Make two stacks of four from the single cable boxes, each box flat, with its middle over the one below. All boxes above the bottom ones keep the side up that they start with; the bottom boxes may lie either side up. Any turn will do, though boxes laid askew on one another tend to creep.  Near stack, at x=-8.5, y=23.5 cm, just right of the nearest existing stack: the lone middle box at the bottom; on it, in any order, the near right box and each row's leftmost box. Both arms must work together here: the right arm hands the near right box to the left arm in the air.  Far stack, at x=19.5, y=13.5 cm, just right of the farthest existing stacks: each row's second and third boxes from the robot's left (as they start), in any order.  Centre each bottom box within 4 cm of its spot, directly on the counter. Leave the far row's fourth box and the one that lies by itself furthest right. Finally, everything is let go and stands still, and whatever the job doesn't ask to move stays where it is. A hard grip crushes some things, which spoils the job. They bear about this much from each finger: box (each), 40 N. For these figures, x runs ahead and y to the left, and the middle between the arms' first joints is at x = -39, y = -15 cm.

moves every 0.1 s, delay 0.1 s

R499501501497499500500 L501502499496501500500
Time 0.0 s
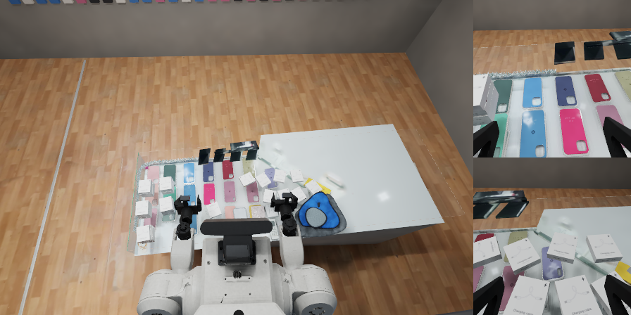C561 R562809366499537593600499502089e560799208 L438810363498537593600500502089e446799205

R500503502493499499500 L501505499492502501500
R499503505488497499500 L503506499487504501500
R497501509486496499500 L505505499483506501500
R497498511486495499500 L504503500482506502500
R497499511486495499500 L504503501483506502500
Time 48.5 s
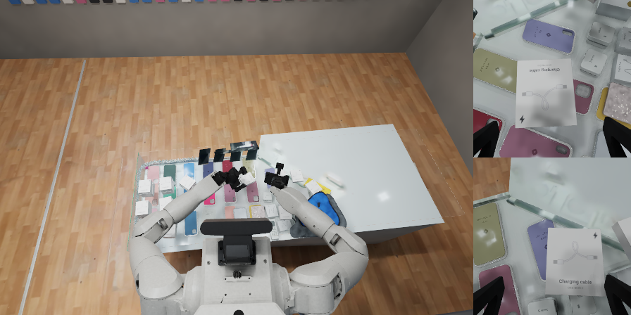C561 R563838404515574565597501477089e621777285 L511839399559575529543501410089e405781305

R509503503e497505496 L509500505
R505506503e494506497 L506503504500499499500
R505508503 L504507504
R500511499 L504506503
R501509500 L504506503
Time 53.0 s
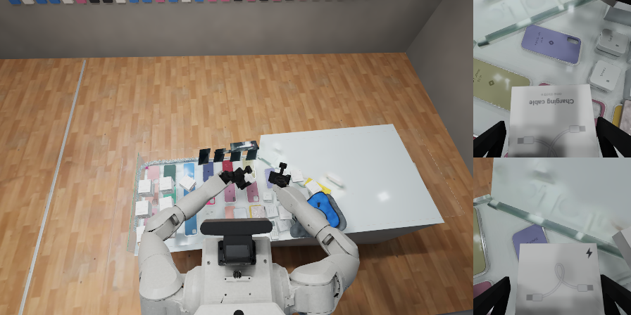C561 R568849411516574565597501474075e613784284 L519849404561573529543500410075e416783309

R500500500500500500492 L499501500500500501492
R500499500500500500492e495505496 L499501500500499501492
R500499500500500500492e494506495 L500499500500500500492
R497500498500500500492 L500498499500500500492
R497489498499499500492 L500487500500500500492
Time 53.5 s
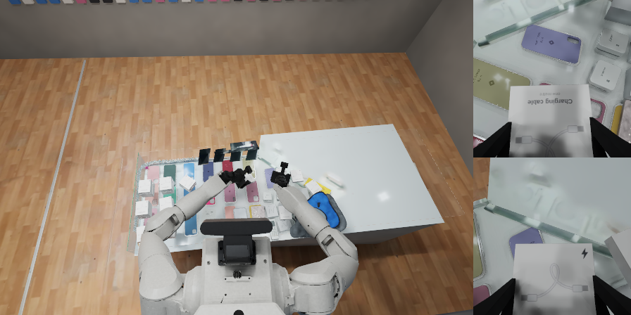C561 R569849411517574565596501474062e612785283 L519849404561573529543500410062e415782309

R500475500500500500492 L500476499500500500495
R495468502501500500495 L495470498501500500495
R493468503501500499495e494505497 L488469498501499500506
R494479504501500500506e492507497 L488483499
R496492502 L494496500
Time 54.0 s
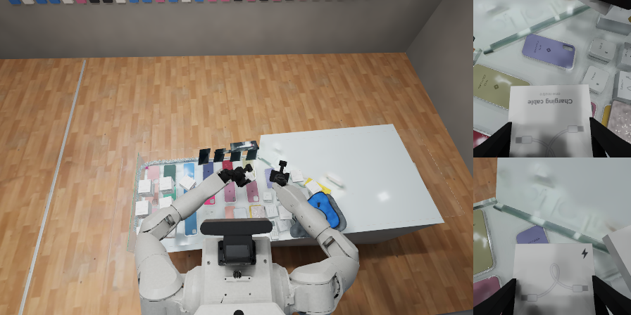C561 R568837411519574565596499473062e613785282 L517836402562573530542501409062e411781309

R496500499 L497501500
R500501498 L501500498
R502499501 L502499499
R502498502
R501498501
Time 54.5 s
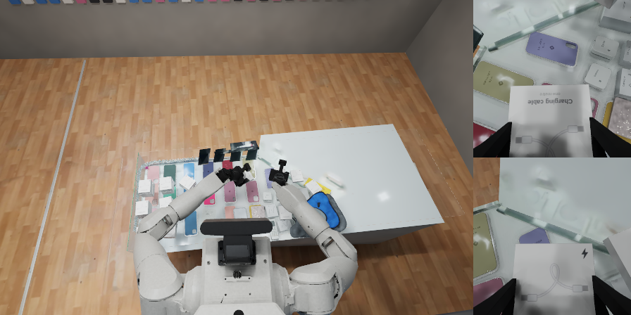C561 R566838410517574565596500474062e612786282 L516837403561574530543501410062e409780308

hold
hold
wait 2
R487499500500496500500 L490500493500497500500
R475498499500493500500 L481499487499494500500
R465498497500491500500 L473501479499492499500
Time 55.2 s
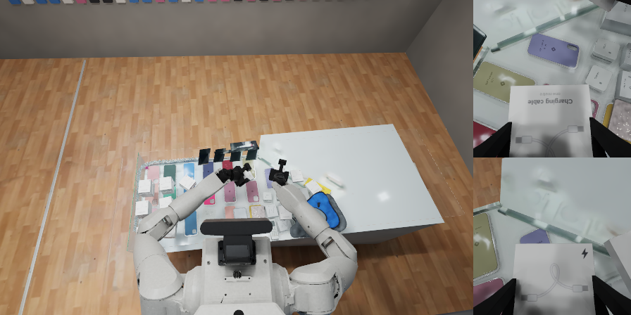C561 R563839409515574565597500477062e610787282 L516834400561572532546501411062e407781305

R459497498501490501500e484510500 L464507478499491501500
R460494500501490501500e481512500 L464507476499491501500
R471497499500494501500 L477504482499494500500
R471500497500493500500 L478502483499494500500
R467499497500491500500 L475499482500492500500
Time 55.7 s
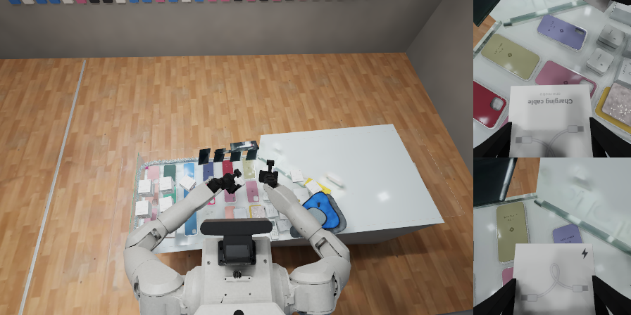C561 R545838408505574567600501493062e604790283 L501836392554574540559501419062e396784292

R462497498500490500500e484508503 L472497479500492499500
R476493502501494500500e485508501 L475505481498494501500e479496481
R469496499500494501500 L475507481498494501500e479495481
R464499496500491501500 L472499483500492500500
R461498497500490500500 L469495483501491500500
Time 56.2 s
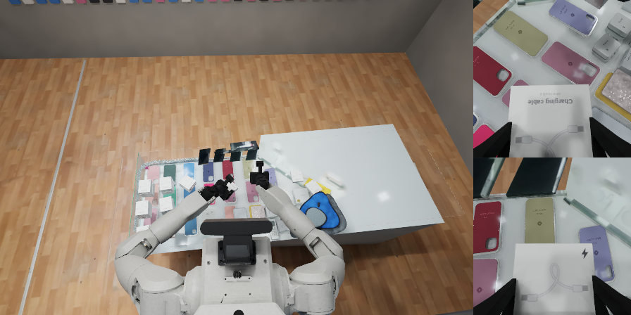C561 R532837406496574567600500506062e599792284 L490835384549574546569500427062e389784282

R476495501501493500500 L479503481499495500500
R473493503501493501500 L479506480499494500500
R469495500500492500500e488502508 L473501481500492500500
R463496498500490500500e486502510 L471498478500491499500e477489475
R470497498500493501500 L477503482499494500500e480488485
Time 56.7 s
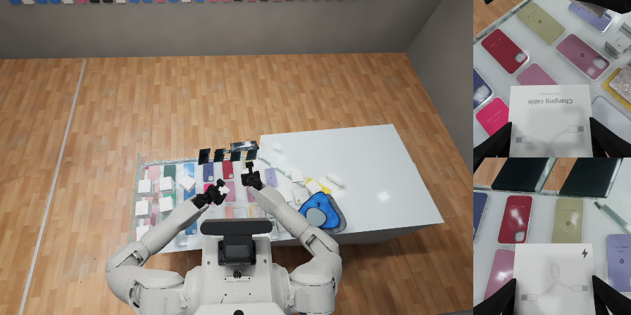C561 R517836405486574566598500521062e596792288 L479833377543573553578500438062e382783269

R471498498500493500500 L476502484500494501500
R469497500501492499500 L473498485501492501500
R463495501501491500500 L472497479500492499500
R473495501501494501500 L479504480499495500500
R472495500500493501500e496493518 L477504481499494501500
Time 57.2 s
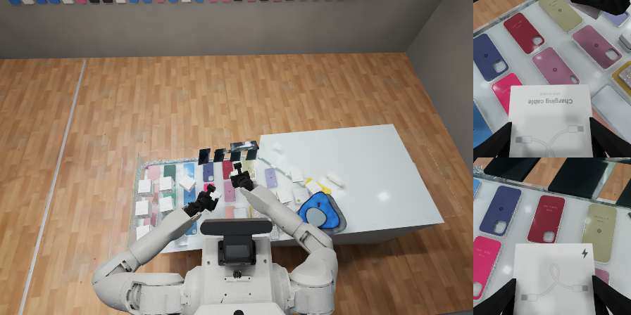C561 R499835403476574563594501535062e590792293 L465834366535574558586500449062e373777258

R469497499500491500500e496491521 L473499482500492500500
R465494502501490500500 L472495481501491499500
R479493506502495499500 L477503482499494501500
R475495502501494500500 L479504481499494500500
R466498497500491500500e490492520 L474499482500492500500
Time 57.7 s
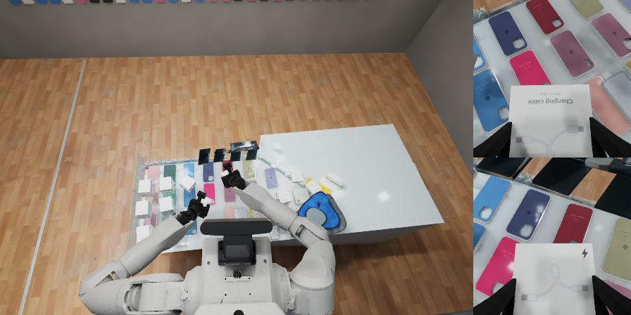C561 R487834403468574560588500547062e586790300 L455833360527574562592500460062e367772248

R460498496499490500500e488490523 L471498479500491500500
R473493503501493500500 L477503482499494501500
R475490506502494501500 L479502483499494500500
R470495502501492500500 L476498482500492499500
R464499498500490500500 L471497479501491500500
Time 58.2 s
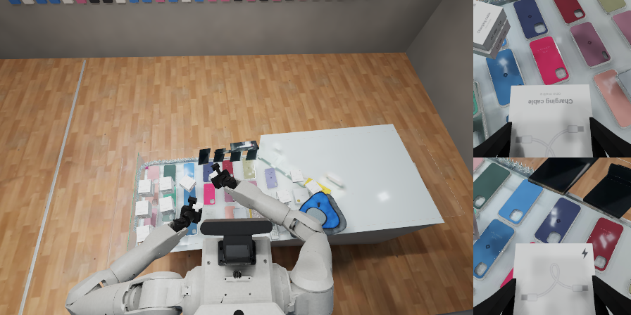C561 R470833401460574554580500560062e580787308 L443832352519573565596499474062e361765240

R473496500500493500500 L477503481499495501500
R470493500501493500500e487489520 L478502482499495501500
R467495500501492500500e485487522 L474498483500492500500
R464494502501491500500 L471497480500491500500
R473492504501494501500 L478503481499494501500
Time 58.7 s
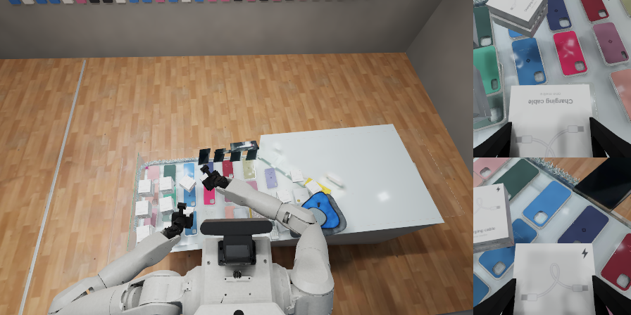C561 R454834398452575546569500572062e572782317 L429831343508573567599499489062e355753233

R471493502501494501500 L479502482500494501500e492481489
R467496499501492500500 L476499482500493500500e490477489
R464499499500490500500e477485520 L471499477500491500500
R471494500500493501500e483486517 L477503479498494501500
R472492504502497501500 L478505480
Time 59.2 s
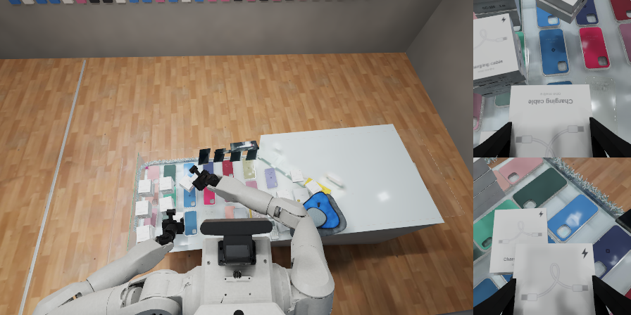C561 R438834396445575538558501581062e562778323 L418831334499574567600500501062e349741231

R470495503502498500500 L477502484
R473502500 L476502484500500501500
R474504496 L482508485
R479507497 L488510490
R485509498 L491510493
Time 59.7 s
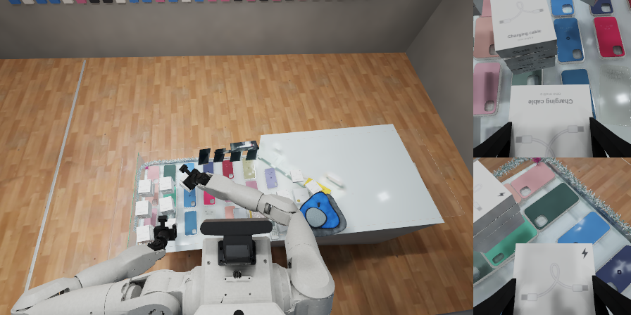C561 R427832397445574539557499582062e553776326 L410832328498574568600500503062e344728234

R491506499 L493506496
R495507500 L497506498e499498504
R498508500e498497503 L499507500e500502502
R501510500e500497503 L499504505
R501508500 L499501510
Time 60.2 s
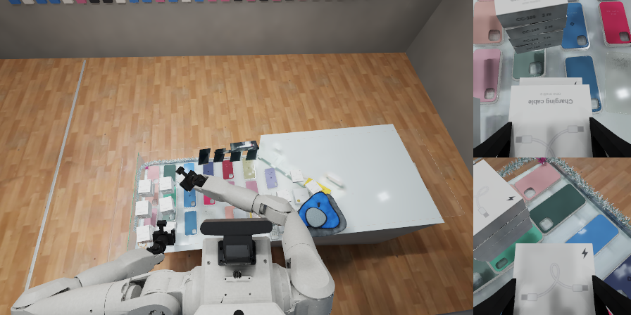C561 R423838394445574538556500583062e548776326 L407837325498575566600500503062e344728234

R501506503 L500504504
R501506503 L501506502
R501505501 L501505501
R499502500 L500501502
L500499502
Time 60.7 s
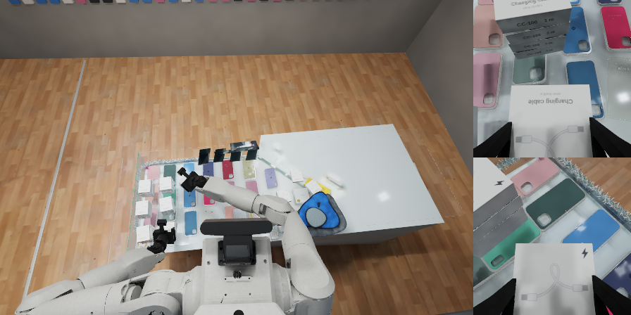C561 R424840396445574539557500582062e548776326 L408839326498574567600499504062e346731232

L500499502
hold
L500499502
hold
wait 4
R500500500500500500529 L500500500500500500528
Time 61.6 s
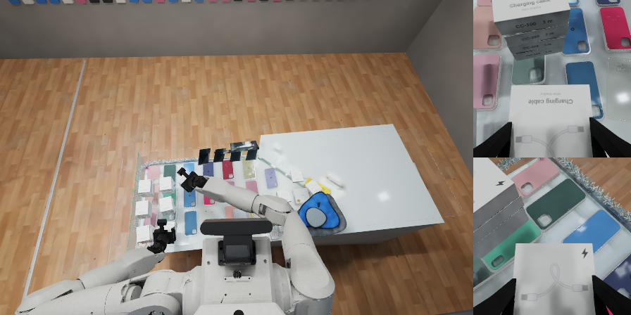C561 R424840396445574539557500582062e548776326 L408839326499574567600499503062e346731232

R500500500500500500529 L500500500500500500528
R500500500500500500518 L500499500500500500517
hold
R501488500 L501489499
R501476500 L501479499
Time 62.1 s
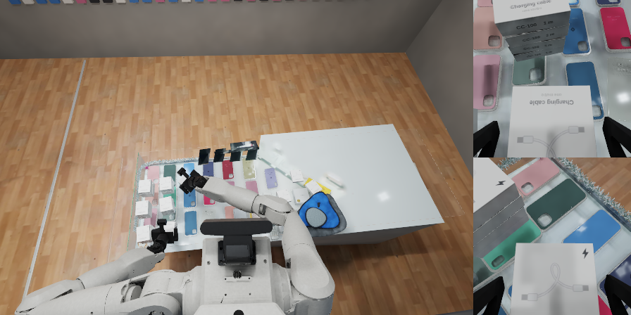C561 R424839396445574538557500582089e549776326 L407838327499574567600500503089e345729234

R508473497500501501500 L507475500
R517475497501503501500 L512478498
R533490493500505499500 L524487497500502499500
R540499491499507499500 L532493496500505499500
R534506489499505500500 L527497498500504499500
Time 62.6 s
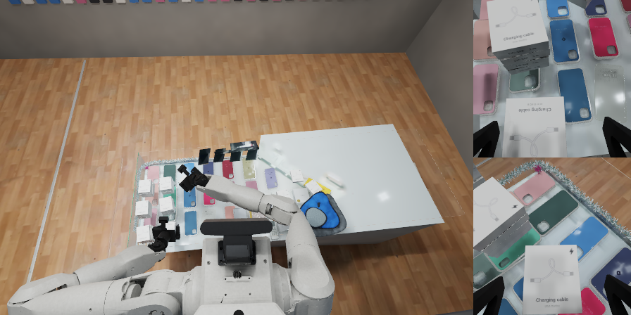C561 R431826395446572543562499579089e558777325 L415829327501573568600500498089e343725237

R529509486499504500500e528505491 L523498501501508498500
R529505488499505500500e528503492 L524498502501515498500
R530501489500505500500 L524498504502517499500
R531500492500505500500 L522498505502517500500
R530502489500505500500 L523499505501517499500
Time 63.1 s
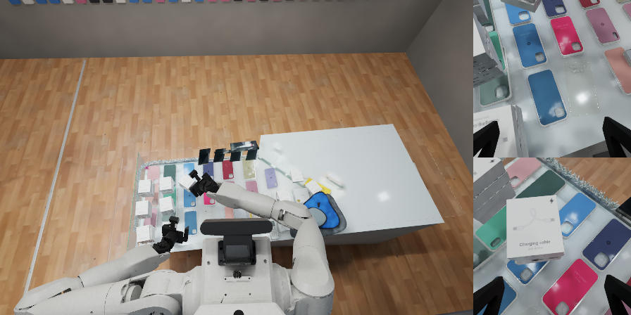C561 R445829388449573546567500574089e572780319 L428828327520572567596498473089e345731235

R533504490500506500500 L524498505501517499500
R533507487499505500500 L523497507502517499500
R532506486499505500500 L523498507502517499500
R532504488500506500500 L522498508502516499500
R531502490500506500500e527499487 L523497509502516498500
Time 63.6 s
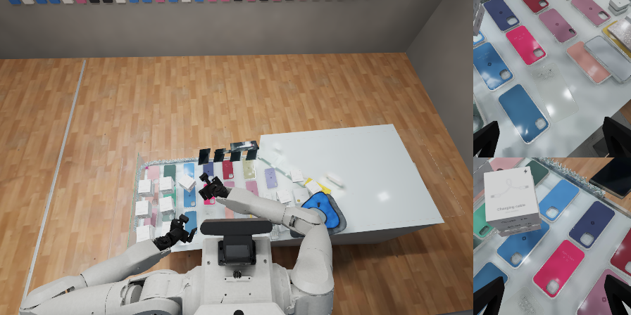C561 R460830384454572552574499567089e584783312 L441827329542570558583497444089e347736236

R531503489499505500500e526498487 L524496509502517498500
R532503489500505500500 L523496510503517499500
R533502491501506500500 L523496512503516499500
R532505487500505500500 L523496511502516498500
R531505487499505500500 L523496512502517498500
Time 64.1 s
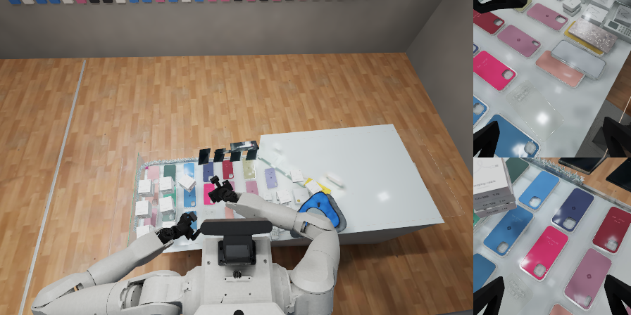C561 R474831379458572556580499560089e595783305 L453826332561567542560496420089e350745239

R532504488499505500500 L523495513503517499500
R532502489500506500500 L524495514503516499500
R532502489500506500500e520502474 L525494513503516498500
R531504487500505500500e519503472 L525495513503517498500
R531507485499505499500 L524494513503517498500
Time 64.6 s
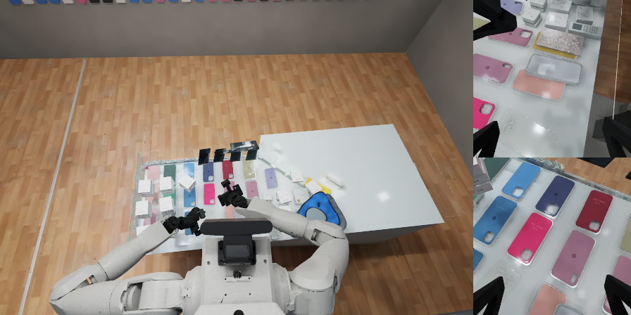C561 R489830376463571560585500552089e606782296 L465826334573565521531497405089e355756247

R531507484499505499500 L525493514503516498500
R532503487500505500500 L526493514503517497500e520526523
R535501488500506500500 L521494512503513498500
R538503487500507500500e521497469 L517495510502509498500
R539504485500507500500e520498465 L514496505501508498500
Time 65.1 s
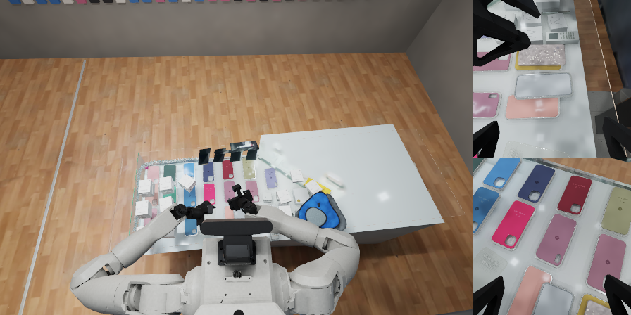C561 R504831370469571564590500544089e616781286 L475824338578563503505500400089e362766256

R527507484499504500500 L509498505501505499500
R527509482498504499500 L504498504
R532504487499506499500 L502499501
R537500488501506500500
R529501490500504500500e514494475
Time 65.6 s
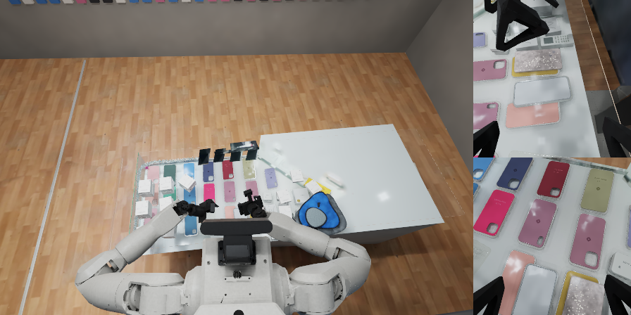C561 R518833364474571566594501535089e624778274 L476824340578563501501500400089e364767259

R531503490500505499500e512495474
R531508482499506499500
R532508477498505500500
R528504486499504500500
R531502491500505499500e513488480
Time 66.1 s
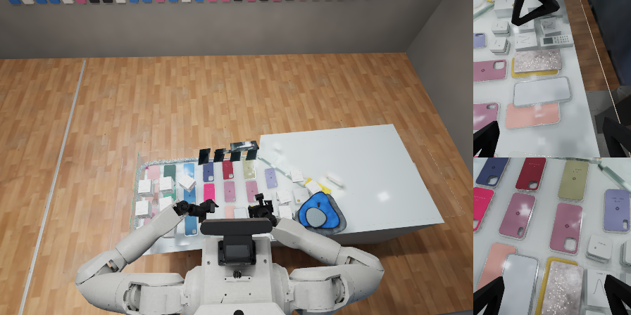C561 R534836357481571567596500527089e632773264 L476824340578562501500501400089e364767259

R533500490500506500500e513488477
R535502484500506500500
R525509480498503499500
R528506485499504499500
R532502488500506500500
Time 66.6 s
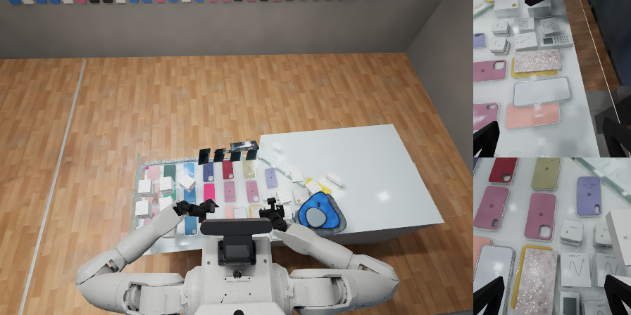C561 R548837353487571569598500518089e640765255 L477824340578562501500501400089e364767259

R537500487500506500500e515479481
R529501489500504499500e511485484
R527507483499504499500
R526508483498504500500
R525505487499504500500
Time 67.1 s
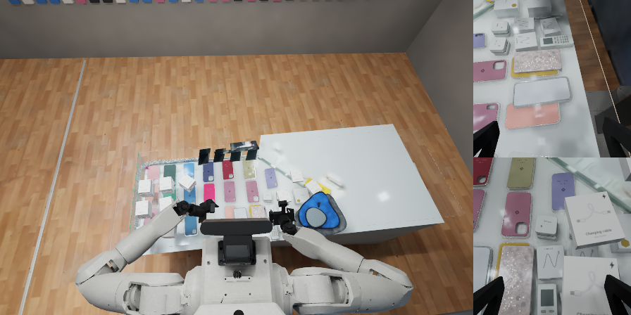C561 R562837349493570571600502509089e645757250 L477824340578562501500501400089e364767259

R524502492500504499500
R519502493500503499500e505490491
R512501496e502496492
R506507494
R503511494
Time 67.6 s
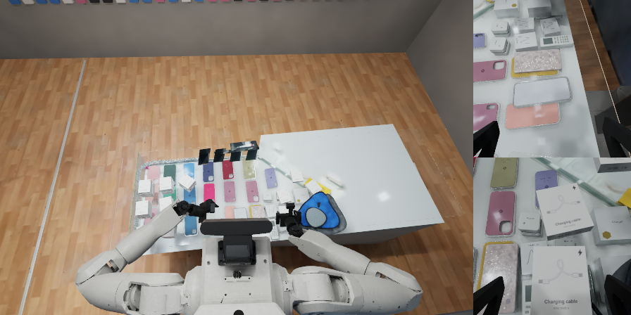C561 R569837347496570572600501505089e648753247 L477824340578562501500501400089e364767259

R504509498
R504507499
R502507498500501500500
R503508498
R502507498
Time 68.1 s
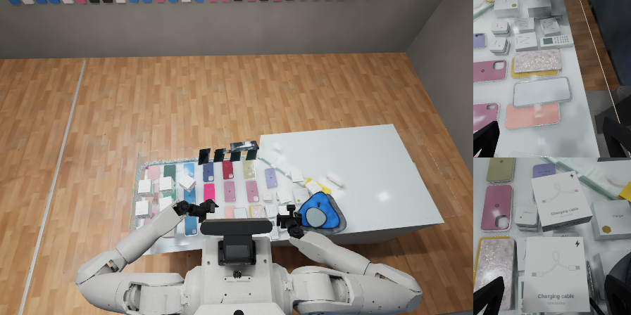C561 R571841347497570572600500504089e648753246 L477824340578562501500501400089e364767259

R501504499
Re498503496
hold
R500501498
hold
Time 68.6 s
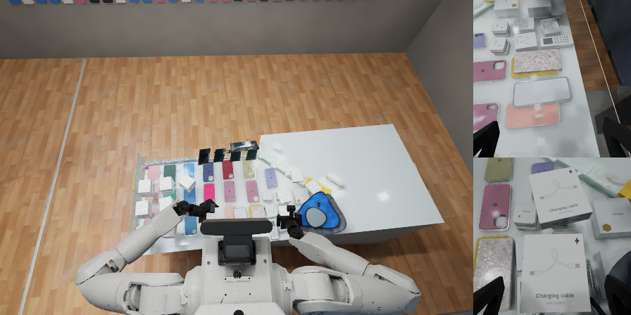C561 R572842346497570572600501504089e647755245 L477824340578562501500501400089e364767259

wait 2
R500505499
R500510499
R500511499
R499507499
R499505501
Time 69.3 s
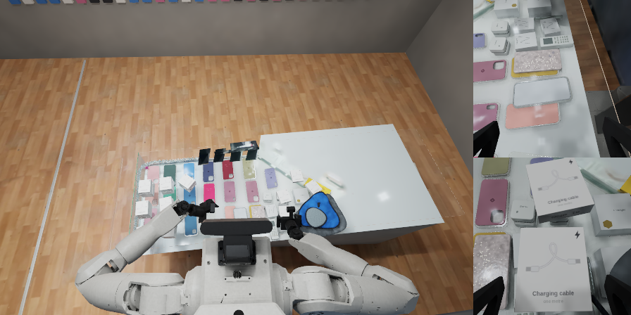C561 R572845346497570571600500504089e646756245 L477824340578562501500501400089e364767259

R500506501
R500508500
R499507501
R500505501
R500503501e496505495
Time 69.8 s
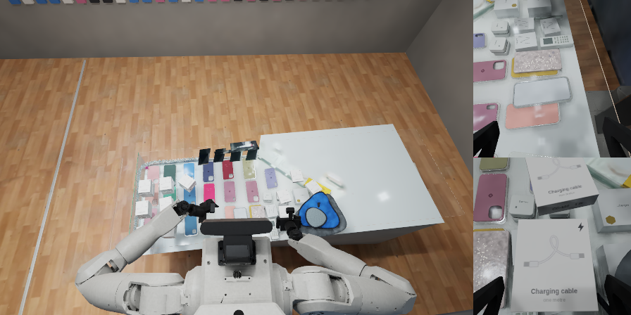C561 R572849345497570571600500504089e645758244 L477824340578562501500501400089e364767259

Re497504495
hold
R499502497
R499501498
hold
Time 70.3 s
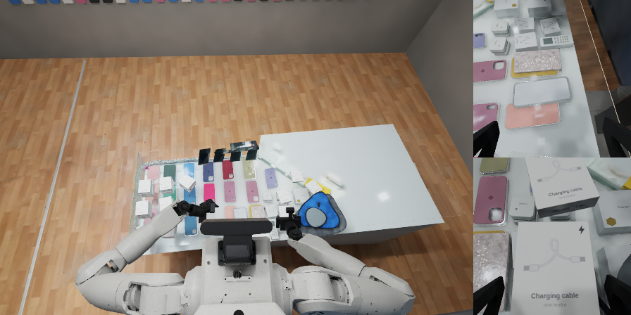C561 R572849346497570572600500504089e644759243 L477824340578562501500501400089e364767259

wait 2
R500500500499500500495
R500500500499500500495
R500500501500500500492
R500499501500500500492
R500499501500500500492
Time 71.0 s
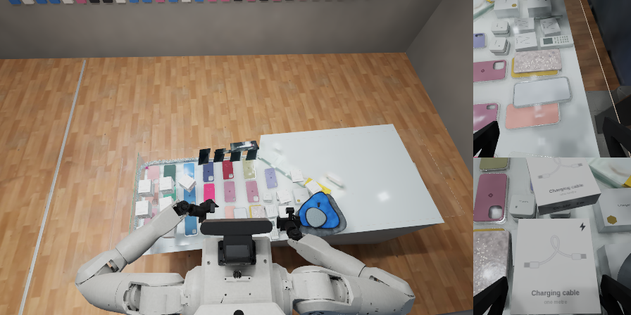C561 R572849346497570571600500504080e644759243 L477824340578562501500501400089e364767259

R500500501500500500492
R501500501500500500492
R500500500500500500492
R500499500500500500492
R500498500500500500492
